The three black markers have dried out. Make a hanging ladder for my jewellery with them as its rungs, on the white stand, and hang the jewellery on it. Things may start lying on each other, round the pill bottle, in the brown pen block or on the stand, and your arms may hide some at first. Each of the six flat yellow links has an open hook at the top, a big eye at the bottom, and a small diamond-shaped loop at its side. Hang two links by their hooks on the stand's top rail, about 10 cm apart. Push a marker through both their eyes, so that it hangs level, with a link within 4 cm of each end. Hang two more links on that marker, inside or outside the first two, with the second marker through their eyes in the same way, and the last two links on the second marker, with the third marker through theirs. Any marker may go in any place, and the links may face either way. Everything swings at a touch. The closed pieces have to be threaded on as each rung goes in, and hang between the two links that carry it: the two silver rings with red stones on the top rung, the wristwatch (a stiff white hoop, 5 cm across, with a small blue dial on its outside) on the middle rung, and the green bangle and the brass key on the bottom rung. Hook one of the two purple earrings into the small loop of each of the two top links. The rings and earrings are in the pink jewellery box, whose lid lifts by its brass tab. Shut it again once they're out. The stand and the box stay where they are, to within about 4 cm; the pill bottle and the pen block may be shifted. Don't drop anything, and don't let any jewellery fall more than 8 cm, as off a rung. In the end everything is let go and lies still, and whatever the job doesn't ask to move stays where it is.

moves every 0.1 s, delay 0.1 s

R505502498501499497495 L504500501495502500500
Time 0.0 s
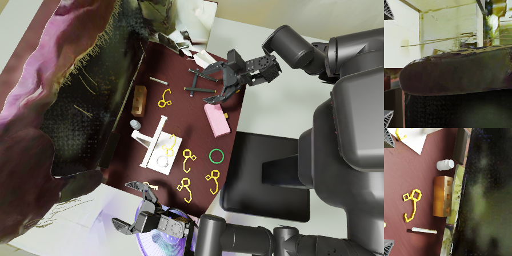C575 R504675337417556501501499600108e629662349 L432678235408527530532501595109e572674199

R510504496501498495495 L508500502489503500500
R515503495502497493487e484505504 L517500505477508501495e494490457
R521507493503496489489e472511501 L524500508468512501495e489483444
R524510494504495487480 L528500509463516502491
R523510493503495486484 L530498513463518502493
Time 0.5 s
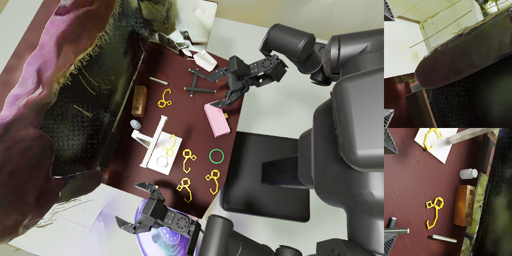C575 R514680332427568498494497600095e623663351 L439679236412537529543534584105e568668183

R535524488504491480471e492457573 L530499512463519502491
R546536483505488475477e491444578 L530499513464520501494
R553543483505486474467 L529500511465522501492
R550544482503486475477 L529499511466524502494
R534532488501491483480e480474526 L529501509466525502492
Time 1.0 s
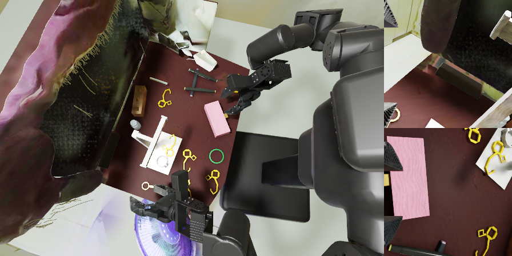C575 R534693324458590492475497597056e615648376 L454680241422555529562573528094e551649161

R521521493501494489489e484477521 L529502509467525501494
R510509498501497495494 L528503507468526501492
R503503499 L528504508469528501494
Re496490507 L528506506470529500492
Re495487509 L527506505472529500494
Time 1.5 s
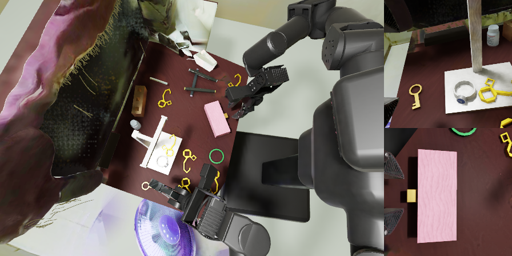C575 R541701322471595490469501595041e610641383 L470682246435571527556569454084e538627154

L525505504474530500491
L525506504475531500493
L524506504476532501491
L525507505477533500494
Re496492505 L524507505479534499492
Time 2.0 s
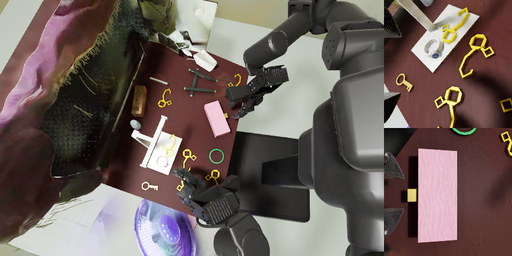C575 R541701322471595490468500595041e609638385 L485686249451584524514534407073e535617152

Re495491506 L524507506480535499494
L523508506482535499492
L525510507483536498494
L525511507485537498492
L525511508486538498494
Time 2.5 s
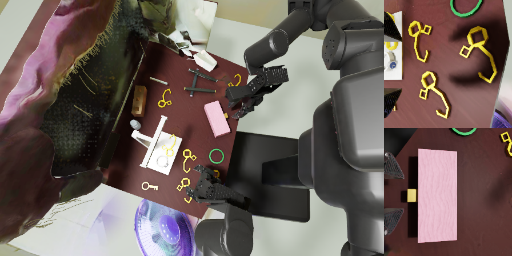C575 R541701322471595490468500595041e608635387 L502692252471594519446501416062e525612161

L525512507488538497491
Re497494504 L525513508489538497494
Re496493504 L525514507490539497491
L527514508492540496494
L525513507494538495492e486509533
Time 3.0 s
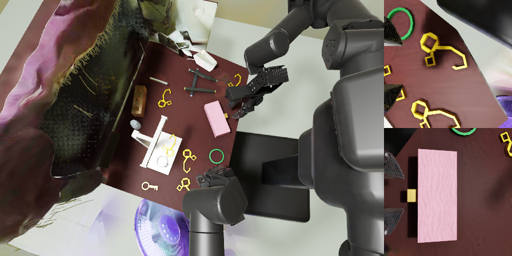C575 R541701322471595490468500595041e608634387 L516700256490598515404495473051e513611176

L525512507495536495494
L519509506497525497495
L514506505499516498500
L507503502500508498500e496492506
L504500501e497489503
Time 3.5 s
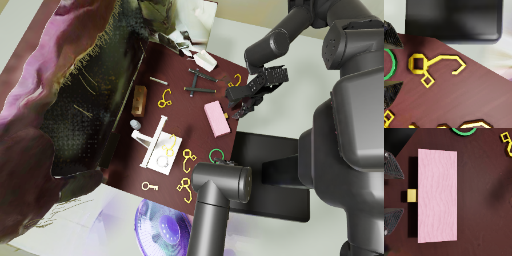C575 R541701322471595490468500595041e607634387 L524704258502599513401501512046e510614186

L498499499
hold
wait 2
R499503499 L500503501
R498506499 L500507500
R496512497501500499500 L500515499
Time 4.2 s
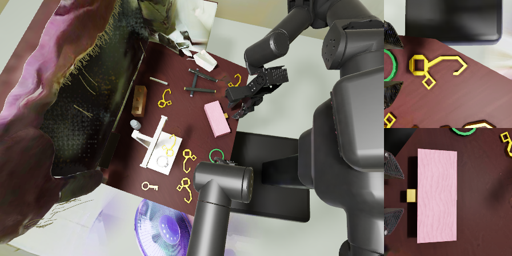C575 R541701322471595490468500595041e607635387 L524705258501599512401500513045e509612186

R494517496 L500521499e500501501
R492520496 L501523498500500500500e499500501
R493521497 L499521497
R495515497 L501518498
R497510498 L502515499
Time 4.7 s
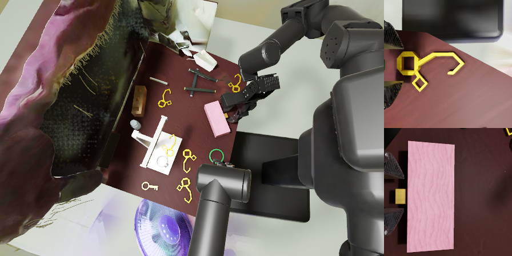C575 R538710320471595491468499595041e606641383 L523714258500599513401499514045e509614187

R498505499500500500477 L502510500
R500502500500500500477 L501506500
R499498500500500499483e495497503 L500503500500500500460
R498495499500500499494 L500502499500500500460
R494488498501500498500 L500501500500500499464
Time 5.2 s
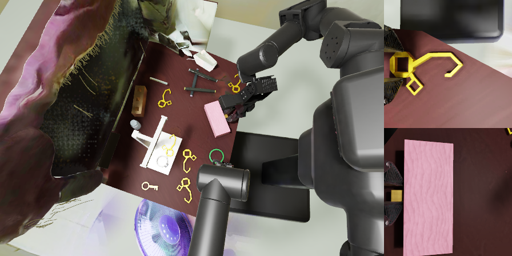C575 R537711320472596491468500595022e604642382 L523717258501599513401499514036e509616188

R490482497 L500501500500500499467e499495501
R484480496501500498500 L500501499500500500467e499495501
R481480495501500498506e466492504 L500501499500500500467
R477482494501500498500e463490503
R477484495
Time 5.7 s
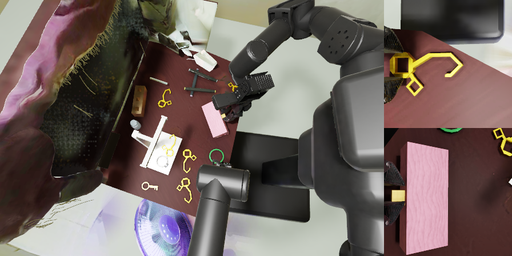C575 R533703318478597492468500595022e592641383 L523717258501599513401500514034e509615188

R474487494501500499500
R473490493501500498500e464493495
R472493493502500498500e463490495
R473496494502500498500
R474499494501501498500
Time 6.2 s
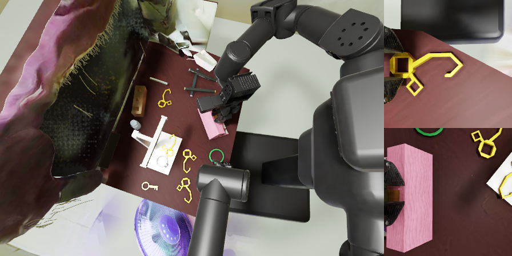C575 R522698314482598494468500595022e576638381 L523717258501599513401500514034e509615188

R477501495501501498500
R482503497e478488496
R485504498502500499500e481486499
R489504499
R489505499502500499500
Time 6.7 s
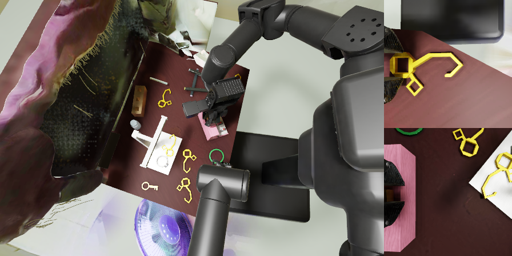C575 R513698311485599495468500595022e565635377 L523717258501599513401500514034e509615188

R492504500
R494503501e490485503
R497502502e493485505
R499501503
R500501503
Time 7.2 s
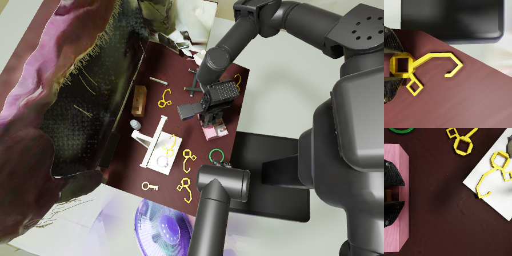C575 R510700310486599495468500595022e561632377 L523717258501599513401500514034e509615188

R500501503
R500501503
R500501503
R500501503
R500501502
R500501502
R500501502
R500501502
R500501502
R500501502
R500501502500500499514 L500496499
R500501502500500499514 L500492499
R500501501500501499511 L498480497502495499490
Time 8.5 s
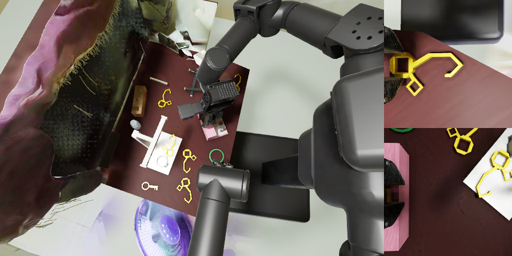C575 R510700311486599496468499595028e560631377 L524717258502599513401500514034e510614186

R501500498e495485504 L495471495503491498490
R501497497e493480506 L489466489507480494490
R502493497 L486464484510471490490
R503485498 L482464479511466487490
R504479498 L482464479512465485490
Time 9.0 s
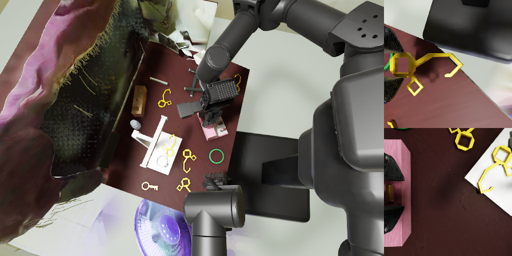C575 R510699312487599497469499595035e560626379 L521702252509596525402513482034e517609170

R515480502499500501507e508479514 L479466480510464483490
R525483505499500501507e516477519 L477468481509465481490
R539489510499499500514 L474470484509466479490
R546493510498499500511 L473472484508467477490
R548495510498499499514 L472475487506469475490
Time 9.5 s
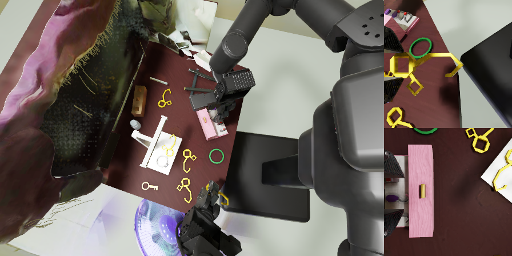C575 R522692316486599497469498595045e567618386 L513685244519585550441550437034e533604151

R545495509498499499510 L471478489505470474490
R531496505499500500509 L468481493505471472490
R521497502499500499505 L467483494504473470490
R510498498 L466487497503476470490
R503498496 L466490500502478470490e483511515
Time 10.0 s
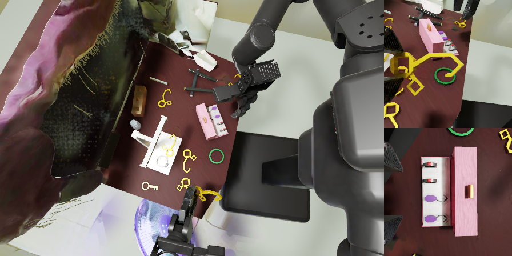C575 R538690322486599498469498595059e581613393 L499673241527566570510571430034e532605152

R501498494 L467493503501481470490e482513518
R501498495e498494501 L469496505502482471490
R500499495e498493501 L469498507501485471490
R499498496 L469499508500487471490
R500498496 L467501512500488470490
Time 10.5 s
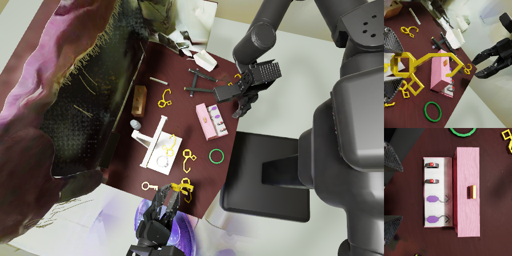C575 R538690322487599497469498595059e581612393 L482667245533546583566552445034e523610162

R500498495 L466500513501488469490
R501499495 L469501514501491471490
R501499495 L470500514500493473490
R501499495 L471499514500494476490
R501499495 L473498513501494478490
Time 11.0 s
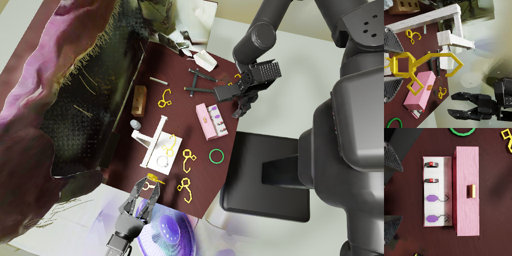C575 R538690322487599498469498595059e581612393 L465666251537526589591510459034e515618177

R501499495 L476499511501495480490
R500499496 L478499510501497482490
R500499497 L484500508500498488490
Re499494501 L489501506500498493490
Re499494501 L494499500500499497490
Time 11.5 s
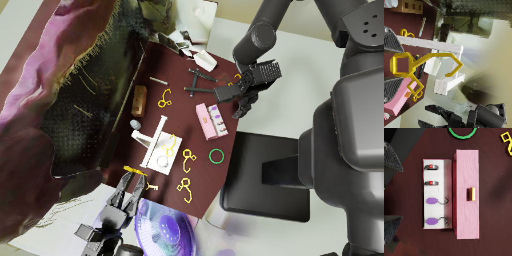C575 R539690320487599496469500595059e581611393 L455666256538514591591481464034e511627195

L498500501
hold
hold
hold
hold
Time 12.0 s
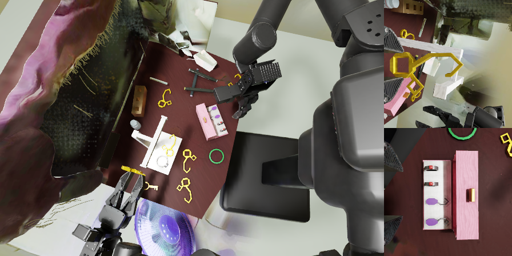C575 R539690320487599496469500595059e581610393 L455666256538514591591480465034e510628199

R494500507500502500500 L500499503
R488500513500504500500 L502500507
R474502529500510499491 L507500515
R464503540500514498491 L511500521
R457508548501516499485 L512498519502501501490
R456513548501516499489 L510498515502501502490
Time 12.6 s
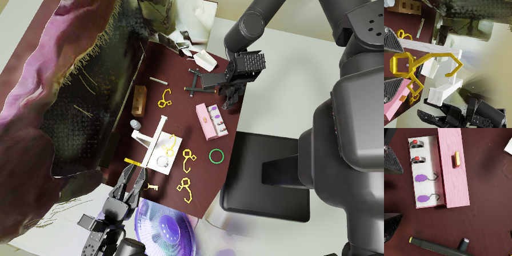C575 R528692332489599497482501598051e582609394 L457666263537513592592481466034e510625192

R459518546501516498487 L508499508502501503490
R462521542501515498491 L507498503502501505490
R473517529501510499492 L506498500502500506490
R484513519500506499495 L506498499503500507490
R494507508 L507498498503500507490
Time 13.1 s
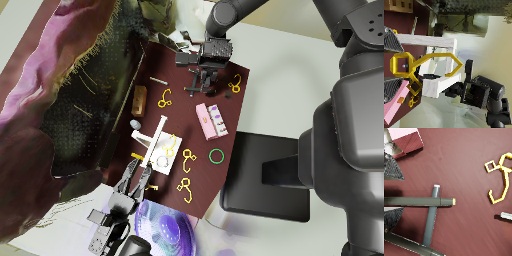C575 R510700352490600501506500600035e578610392 L461665266537513592593492464034e512623187

R499504504 L508499497503500507490
R501502499 L508500497502500506490
L507502498502500504490
L505505498
L504507499
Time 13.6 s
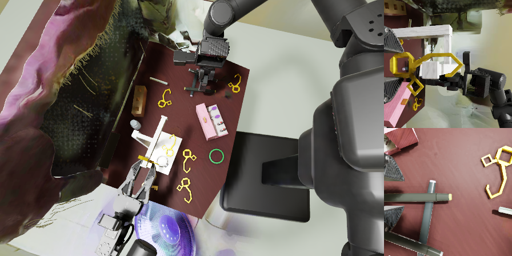C575 R509701353491600501507500600034e577610392 L463665265535513593593501464034e513623183

L502508499
L501509499
L501507500
L501504500
hold
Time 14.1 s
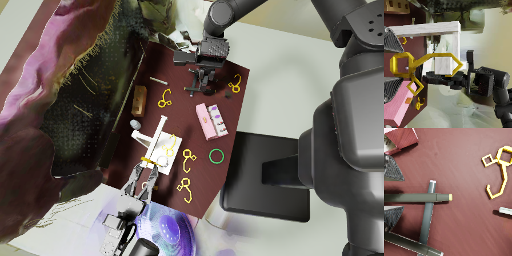C575 R509701353491600501507500600034e577610392 L464669264535513593593501464034e513625184

hold
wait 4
R500504500 L500501500500500500514
R500507501501500501500 L500501500500500500511
R500516501501499502500 L499501498499500500509
R501523500500498503500 L499500497
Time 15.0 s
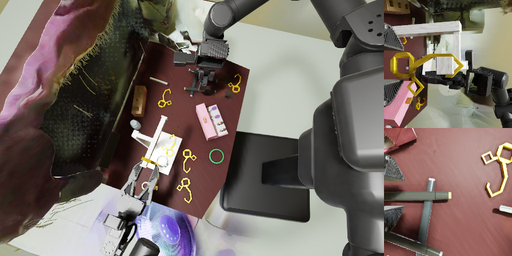C575 R509703354490599502507499600034e577611392 L464669264535513593593501464042e514626184

R502525500 L497499489
R502523500499499502500 L495499481
R500518500 L492499473
R502515500 L492499470
R500510500 L493499476
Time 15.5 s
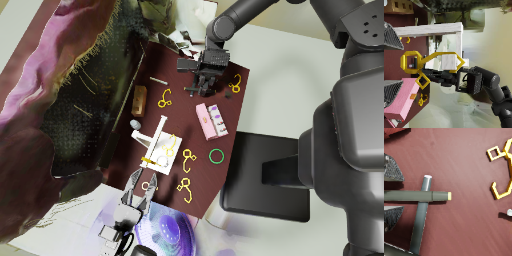C575 R509714354486599501505499600034e578614392 L463669256536514592593501463043e514626184

R500507499 L495499485
R499503499500500500466 L498500493
R500501499500500500466 L499500498
R499500500500500500476
R500500500500500500487
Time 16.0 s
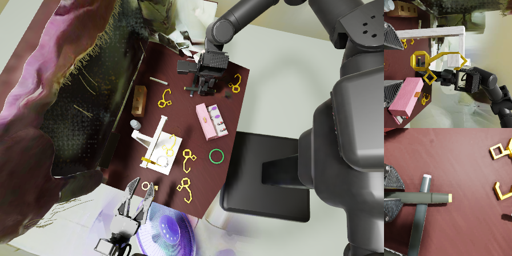C575 R509716354486599501505499600014e577615391 L461669250535514593593501464043e514628184

R500500500500500500487
R500500500500500500486
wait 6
R500495500
R500490500
R499477493500503500490
R498466487500505500490
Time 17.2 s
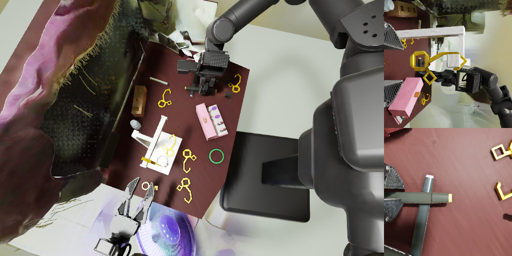C575 R510714353488599501506499600014e577614391 L461668250535514593593501464043e514628184

R496461472498509501490
R497461462498513501490
R500464455498514500490
R500467452497514499490
R501470447497515499490
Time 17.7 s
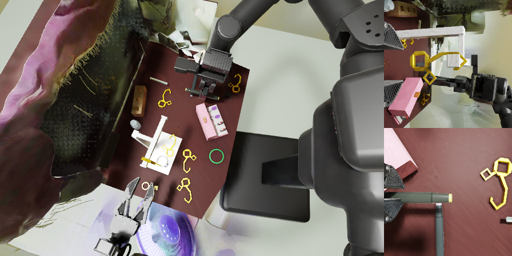C575 R511696338490599502528501596014e574613390 L461668250535514593593501464043e514628184

R501471442497517499490
R503478436497518499490
R502485435497519499490
R505498432497520498490
R505507432498520497490e442502452
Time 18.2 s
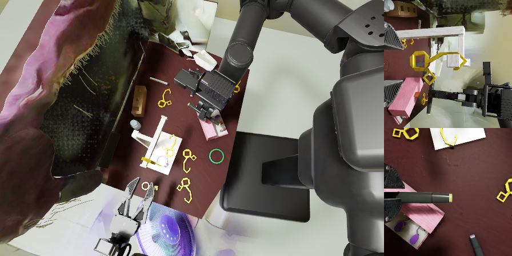C575 R511686309494600501561503579014e558620380 L461668250535514593593501464043e514628184

R505517436499519498490
R502524439499518499490
R506534441499518497490
R506539443499518497490e476522434
R506541448499516497490e485521439
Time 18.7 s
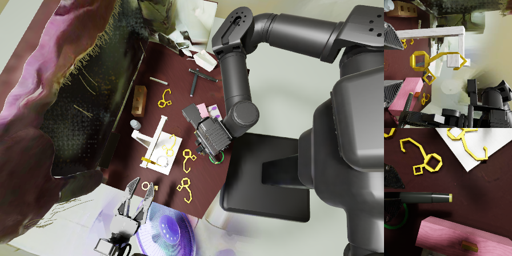C575 R513698278498600500585502552014e537628352 L461668250535514593593501464043e514628184

R503539454500515498490
R503532468500511498490
R504526480500506499490
R501519492
R501516497e501503495
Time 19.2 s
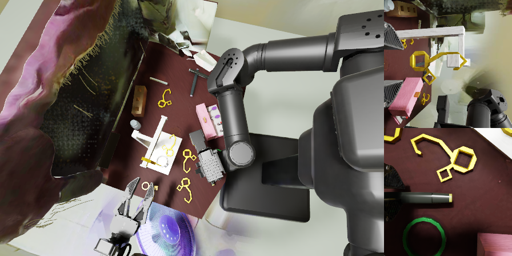C575 R515714261500600500594500535014e535637331 L461668250535514593593501464043e514628184

R499510500e499499499
R498505500
R498502500
hold
hold
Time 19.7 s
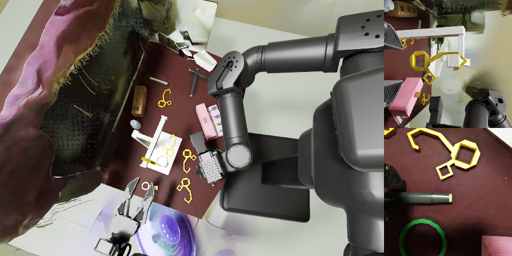C575 R515718261501600500594500534014e535638330 L461668250535514593593501464043e515625181

hold
R499501499500500500521 L504501501498500500500
R499500499500500500521 L509503501495499499500
R500495500500500500518 L519507500487497499500
R500490500500500500507 L529509501480496499500
R499480502498502500500 L539508502476495499500
R498473505495504501500 L544511504473493499500
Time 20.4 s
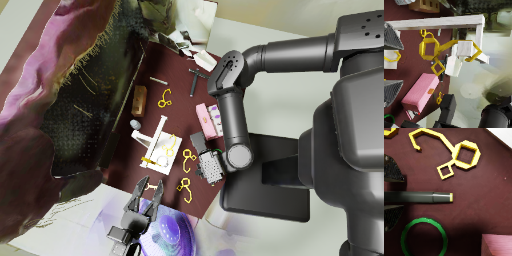C575 R515716261501600499594499534033e536638332 L469673252530534589595492471043e519613168

R495473515486510502500 L550516505471491500495
R493476525479516502500 L553519506469489501495
R486482536475522499505 L555523507470487502494e516479486
R480484537472523498505 L554526507471486503500e500488501
R464489535474521497506 L551528507474487503500
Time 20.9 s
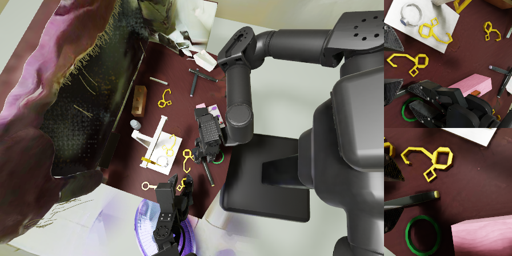C575 R510704271496595469599508510035e548644352 L493686254511577563599483503039e528594156

R454493529477518496500e550532508 L547529507477489504500
R445497520483515497500e523527485 L541530506480489505500
R448503511487511496500 L539530504482489504500
R450501504491506497500 L529522503487493503500
R452500504495504499500e480502474 L520515503492496502500e486514521
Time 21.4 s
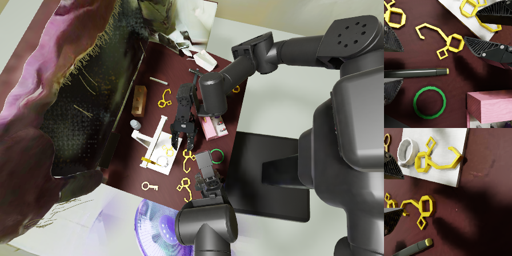C575 R488703280490581442599501485040e564656356 L513700256493595530595497530038e516593169

R465498502498502500500e485502477 L508508501496497501500e494511509
R479498499 L505504501
R489497501
R495497501
R498497500 L498500500
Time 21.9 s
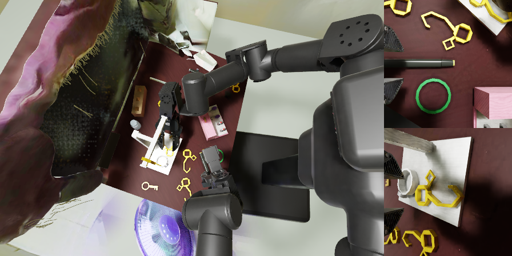C575 R475704281490579440598500482040e557656348 L517703257492597525594500533038e513596174

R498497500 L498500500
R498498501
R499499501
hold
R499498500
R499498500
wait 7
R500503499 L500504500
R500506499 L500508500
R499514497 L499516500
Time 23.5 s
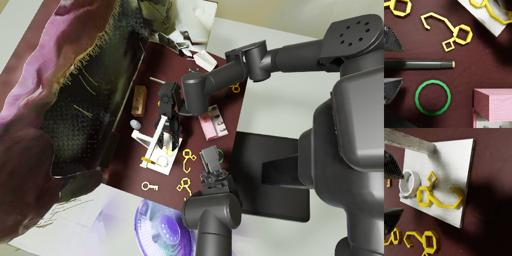C575 R475703281489579440598500482040e557656348 L516704257491597524594500533038e513597175

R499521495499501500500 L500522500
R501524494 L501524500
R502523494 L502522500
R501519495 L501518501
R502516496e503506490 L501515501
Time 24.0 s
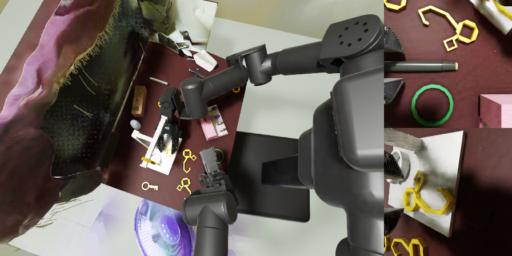C575 R474711279488578439598500482040e558658345 L515714257491597524594501533038e512602177

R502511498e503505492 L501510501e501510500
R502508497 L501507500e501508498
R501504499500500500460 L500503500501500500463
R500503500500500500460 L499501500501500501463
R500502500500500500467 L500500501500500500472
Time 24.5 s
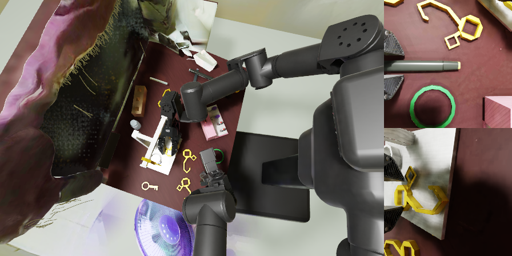C575 R474715277489578439598500482034e559659343 L515718258491596525594501533021e512606177

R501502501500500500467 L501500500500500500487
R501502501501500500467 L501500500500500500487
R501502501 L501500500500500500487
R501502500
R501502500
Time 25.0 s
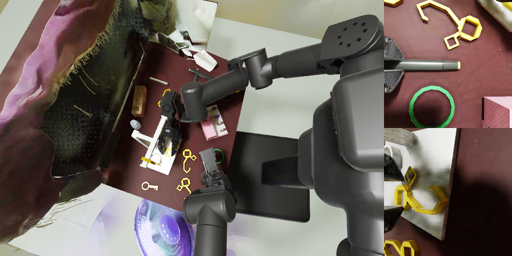C575 R474715277489579439598500482034e559659343 L515717258491596525594501533014e512606177

R501502501
R501502501
R501502500
R501502500
R501502500
R501502501
R501502501
R501502500
R501502500
R501502500
R501502501
R501502501
hold
R501497501 L500495500
R501492501 L500490500
R500482503500498502490 L504479496
R499474505500495504490 L510471493
R499473514500489509490 L525474500
R500475520500483514490 L537480508501501501490
